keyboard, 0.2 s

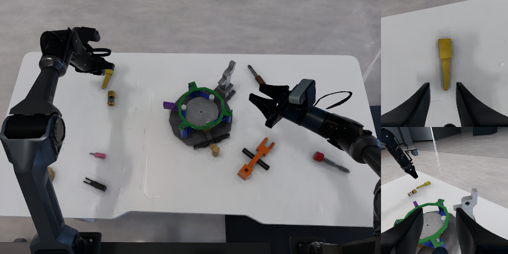R 164 647 372, -78 20 59, 63 21 75, 37. L -304 768 529, 5 96 29, 98 1 -19, 30. Camera 852, -1 92 40, 100 1 0

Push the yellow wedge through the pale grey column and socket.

R> x1 L> f6 w1
